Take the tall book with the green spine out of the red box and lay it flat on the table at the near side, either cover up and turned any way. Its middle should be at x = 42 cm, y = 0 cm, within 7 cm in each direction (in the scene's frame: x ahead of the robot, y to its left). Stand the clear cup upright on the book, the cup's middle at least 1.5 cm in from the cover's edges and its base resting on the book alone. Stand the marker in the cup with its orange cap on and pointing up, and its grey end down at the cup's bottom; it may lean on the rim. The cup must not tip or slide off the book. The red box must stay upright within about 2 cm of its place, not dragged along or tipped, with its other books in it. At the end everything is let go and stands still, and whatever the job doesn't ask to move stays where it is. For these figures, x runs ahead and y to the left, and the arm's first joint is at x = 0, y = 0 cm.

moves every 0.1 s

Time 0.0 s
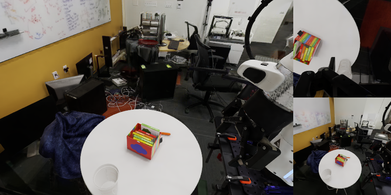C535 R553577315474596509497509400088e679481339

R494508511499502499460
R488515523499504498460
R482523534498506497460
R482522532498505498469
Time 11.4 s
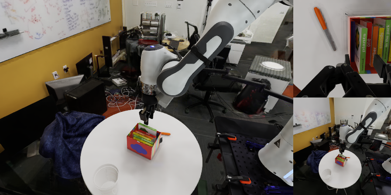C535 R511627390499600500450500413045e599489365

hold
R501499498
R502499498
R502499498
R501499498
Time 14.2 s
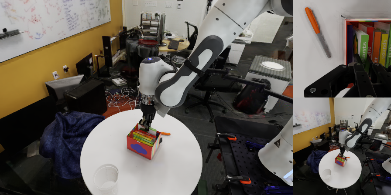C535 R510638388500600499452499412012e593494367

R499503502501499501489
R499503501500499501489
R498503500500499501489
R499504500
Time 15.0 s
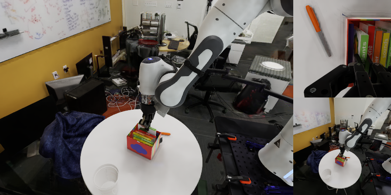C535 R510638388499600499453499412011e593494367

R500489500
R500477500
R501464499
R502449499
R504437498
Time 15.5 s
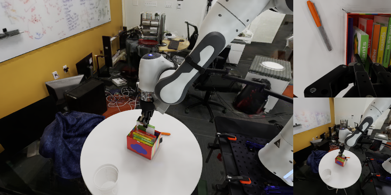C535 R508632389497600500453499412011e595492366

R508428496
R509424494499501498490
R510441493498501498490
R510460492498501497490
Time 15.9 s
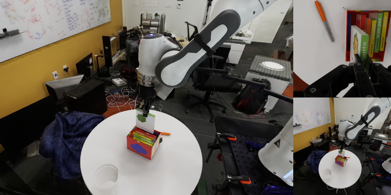C535 R507616390496600501453499412011e603486363

R511478492498501497490
R511489492497501497490
R510492492497501497490
R510492492497501497490
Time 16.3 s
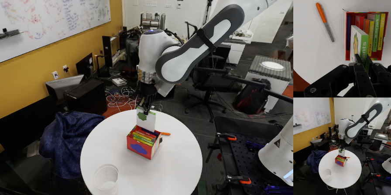C535 R508614389497600500453499412011e605485362

R508491494
R506491496
R504492499
R503496501
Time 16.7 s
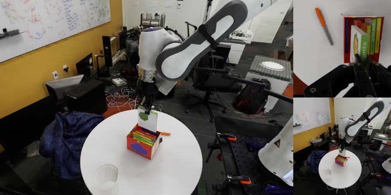C535 R509612388499600499452498412011e606484361

R502499501
R502502501
R502503500
R501503499
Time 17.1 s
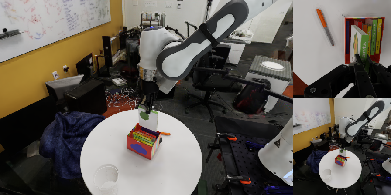C535 R510611388499600498452498412011e606484362

R499502500
R498501500
R498500501
R498500501
R498500501
R498500501
R498500501
R498500501
R498500501
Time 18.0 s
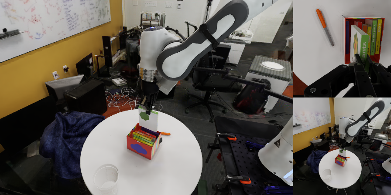C535 R510612388499600498452498412011e606484361

hold
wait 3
R510495491505499498490
R521488483510499495490
R531482474514499493490
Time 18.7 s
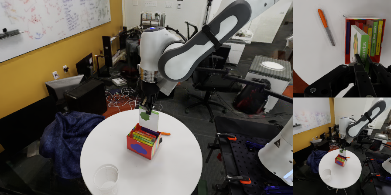C535 R511611387500600502454502411011e608483360

R529482476512501494490
R535483475513502493490
R540485478514502492490
R546487477517502491490
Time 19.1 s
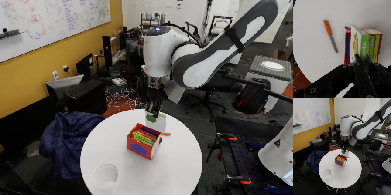C535 R519608378506599514456515411011e613479355

R536490482513502493490
R536495480514502493490
R537500480516502492490
R539505479518502492490
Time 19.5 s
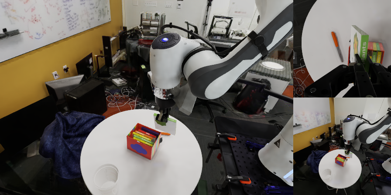C535 R528608371513596525458528414011e617478351

R535515478519502491490
R529524479520502491490
R523528483519502492490
R514536487519501492490
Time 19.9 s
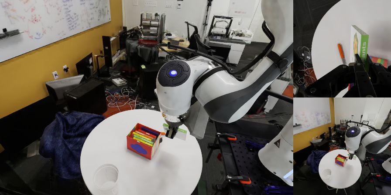C535 R538614363520589540462545419011e614479347

R507543490518501492490
R502546492518502492490
R496535496515502494490
R491536497515502495490
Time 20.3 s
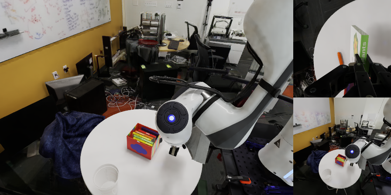C535 R542626359525582551467557425011e602485346

R488537498516502495490
R488542498517501495490
R488534499514501496490
R491530508511501497490
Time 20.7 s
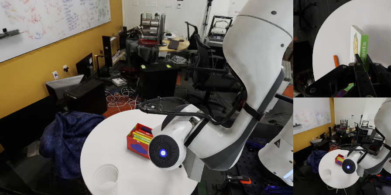C535 R541637357529576558470565430011e591493344

R494523517509502499490
R494515519508502500490
R493511516507502501490
R492509510506501502490
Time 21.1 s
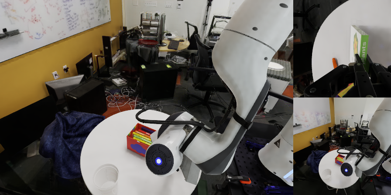C535 R542642359532574560471567432011e586497343

R491508507506501502490
R491507506505500502490
R491507506505500502490
R491506506505500502490
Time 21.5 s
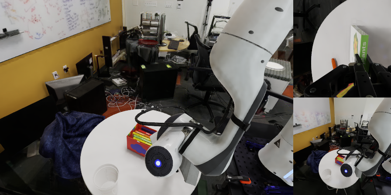C535 R542644360532573560471568432011e585498343

R491506506505501503490
R491506505505501503534
R491506504505500503534
R489510502505500502532
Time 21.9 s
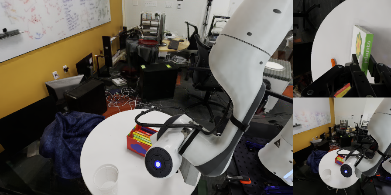C535 R542644360532573560471568433026e585499343

R488514499504500502523
R487519497504500502514
R487522496504501503505
R487524497505501503500
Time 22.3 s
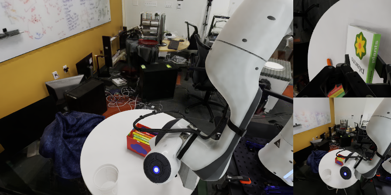C535 R541648358532573560471568432045e582501343

R487525497505501503500
R487526498505500502500
R487525498504500502500
R488520501504500503500
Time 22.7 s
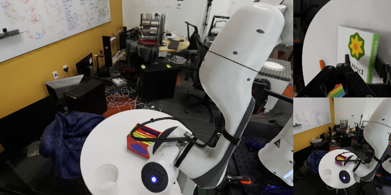C535 R540654355532573560471568432044e579506341

R486515499505500503500
R486510498505500503500
R485506496505500503500
R486504496505500503500
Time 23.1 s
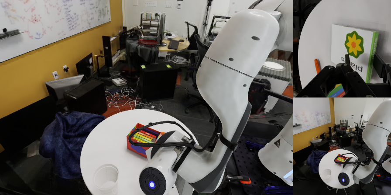C535 R538656353531574560471567432044e577508340

R488503496505501502500
R489503496505501502500
R491503496505502501500
R493503498505502501500
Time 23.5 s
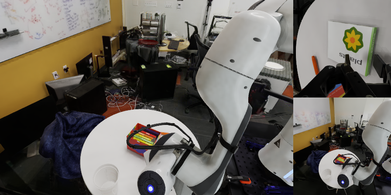C535 R536656351529574560471567431044e577508339

R495503500505502501500
R497502502505503500500
R498502503505503500500
R498501503505503500500
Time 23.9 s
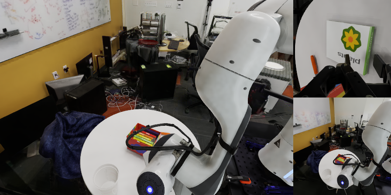C535 R536656351529574560471567432044e577509339

R498501503506502500500
R498502502505502500500
R498502501503501501500
R498501501
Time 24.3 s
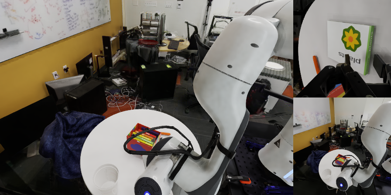C535 R535657351530572562469569435044e576511338

R499500502
R499498502
R500498502
R500498501
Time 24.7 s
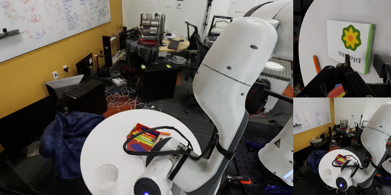C535 R535657351530572563469570435044e575511338

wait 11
R502500500
R502500500
hold
hold
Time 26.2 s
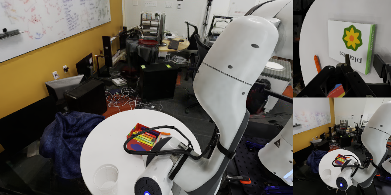C535 R535657351530572563469570435044e576510338

hold
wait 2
R493484495493500503500
R486467492487500506500
R473455490481500509500
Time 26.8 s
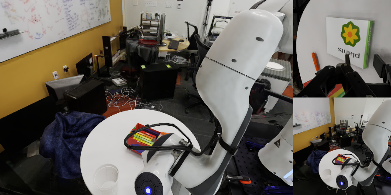C535 R532653350527576559467565431044e578507339

R464447491477501510500
R457450492476501510500
R454456491476501510500
R455468490477501509500
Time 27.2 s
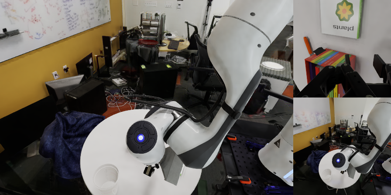C535 R518638348517590541461544419044e587496346

R457477488478501508500
R463486489482501506500
R459491489482501506500
R454493488482501506500
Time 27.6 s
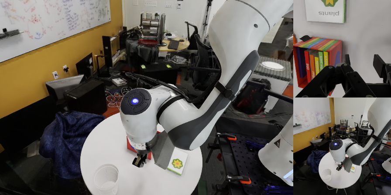C535 R507632345509597524458526413044e590494351

R456495488483501505500
R451499489483501506500
R449505488482501506500
R450509488482501505500
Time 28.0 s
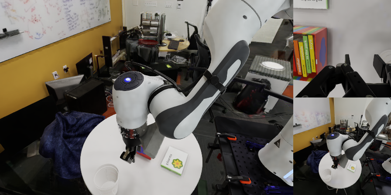C535 R496628343501599510457510410044e589495355

R461511490486501503500
R464513491488501503500
R467513491489501503500
R468512490489501502500
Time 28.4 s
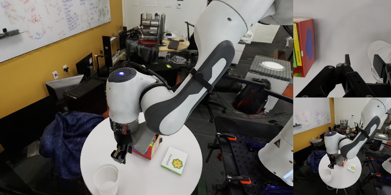C535 R489629342497600502457500410044e586498358

R471511492490501502500
R473510494491501502500
R476510495491501502500
R478510495492501501500
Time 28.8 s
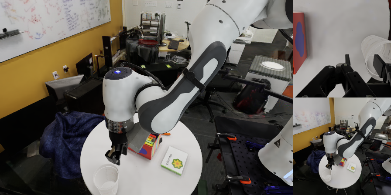C535 R484630341495600496458495410044e584501360

R478509495492501501500
R478509495492501501500
R480509495492501501500
R484509496494502500500
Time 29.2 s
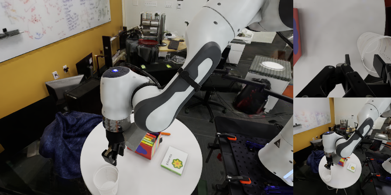C535 R481630340494600493458491410044e583503361

R487509496495502500500
R488508496495502500500
R489507496495501500500
R489507497495501500500
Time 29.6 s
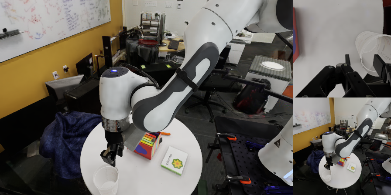C535 R480630340494599491458489410044e582504362

R491507499496501500500
R494506500
R497504500
R499501499
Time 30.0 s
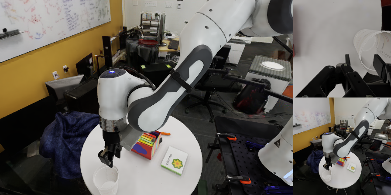C535 R478633340494599488457487411044e580506363

R500498498
R501497499
R502497500
R503498501
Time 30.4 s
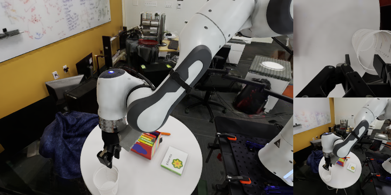C535 R477632339493599488457486411044e580507363

R503499501
R503499501
R503499501
R503499501
R503499501
R503499501
R503499501
R503499501
R503499501
R503499501
R503499501
R502499501
R501500501
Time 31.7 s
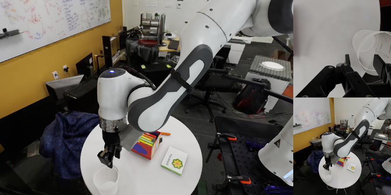C535 R478632339493599488457486411044e580506363

hold
hold
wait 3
R499508499
R498517497
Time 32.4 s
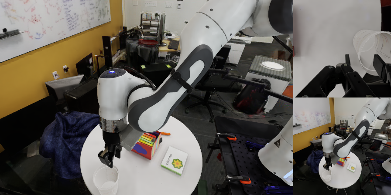C535 R478632339494599489457487411044e580506363

R498523496
R496528495
R493526495
R491523495
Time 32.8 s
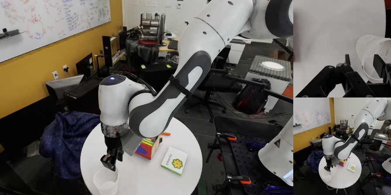C535 R480637339496599489458489410044e579508362

R489518496
R488514497
R487511498
R487509498
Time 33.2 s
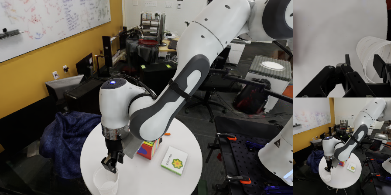C535 R480639338496599489457488410044e578509362

R487508498500501503460
R487508498500501503460
R487508498500501502460
R488508498500501502469
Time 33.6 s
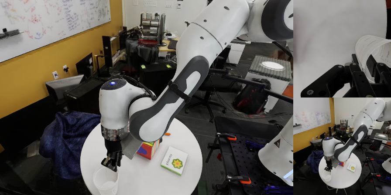C535 R479640338495599489457488410018e578510362

R490506499500501501478
R494504500500501501488
R497501500
R501502500
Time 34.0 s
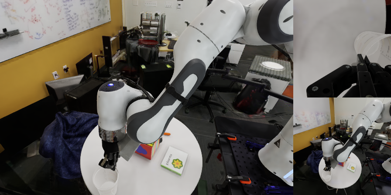C535 R477641338493599489457487411003e576512362

R502502500
R503502500
R503502500
R503502500
R503502500
R503484500
R503466500
R503467500
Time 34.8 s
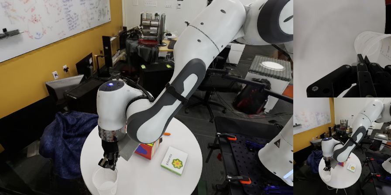C535 R476640338493599489457487411003e577511362

R504468500
R506474500
R507480500
R508483499
